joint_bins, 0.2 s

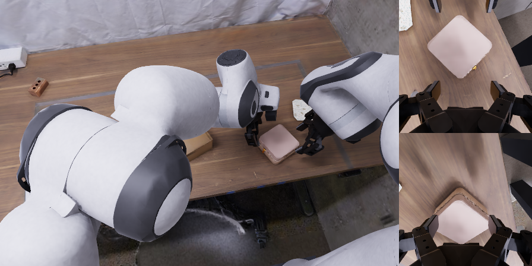R joints 15 2 -36 -152 41 148 11, 390 -370 95, 13 30 -95, -92 40 0, 74. L joints -31 32 -14 -108 -20 145 41, 439 -245 98, -14 -31 -94, -92 40 0, 74. Camera 32 27 897, 48 -10 -87, -21 -98 0

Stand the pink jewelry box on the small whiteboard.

127 130 127 130 128 126 125 223 127 130 128 131 129 128 126 223
